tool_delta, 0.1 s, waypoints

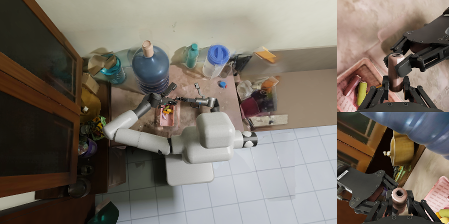R 71 1246 485, -99 -7 10, -2 87 49, 21. L 54 1254 464, 52 81 27, 73 -25 -64, 21. Camera 1419, 0 96 29, 100 0 0

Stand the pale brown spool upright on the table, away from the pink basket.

R500500500500500499490 L499500500500500500521
